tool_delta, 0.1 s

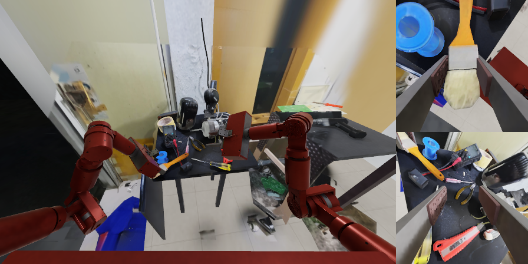R 57 372 432, -62 58 53, 24 -50 83, 46. L -165 486 363, 31 91 27, 66 0 -75, 36. Base. Head 0 37. Camera 513, 0 61 79, 100 0 0

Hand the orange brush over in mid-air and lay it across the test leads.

R500500500500500500501 L503498499501501501464 B500500500
